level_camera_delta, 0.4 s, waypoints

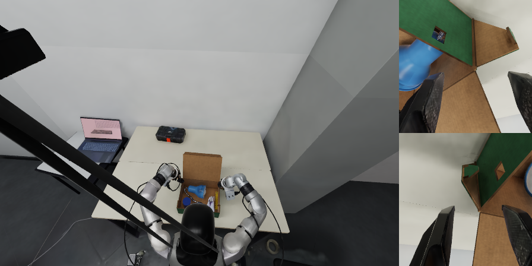R 147 907 420, -10 93 35, -96 0 -27, 46. L -122 908 466, 32 93 20, -55 2 83, 61. Camera 1034, 0 72 69, 100 0 0

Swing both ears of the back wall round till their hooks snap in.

R499508503500500500501 L501507503500501500501
